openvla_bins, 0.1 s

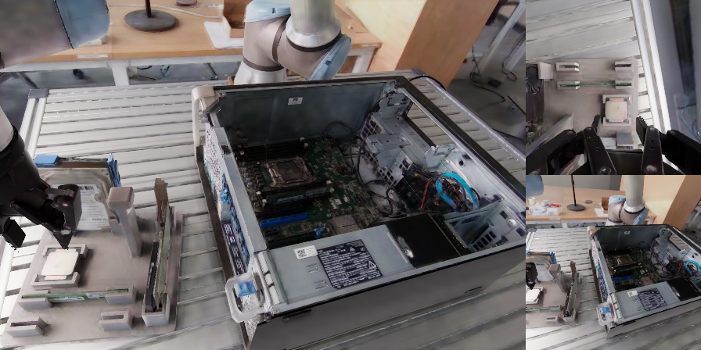R -296 84 427, -12 68 72, -99 -1 -15, 54. Camera 492, 12 -69 -72

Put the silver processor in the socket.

128 130 130 128 128 128 155
